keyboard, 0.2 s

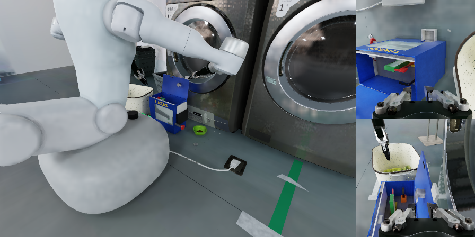R 78 333 1145, -63 51 59, 67 -2 74, 21. L -244 410 1274, 56 82 -17, -64 54 55, 22. Camera 728, 0 49 87, 100 0 0

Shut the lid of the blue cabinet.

R> d7 r3 w11 e7 j7 x1 L> r2 w1 j1
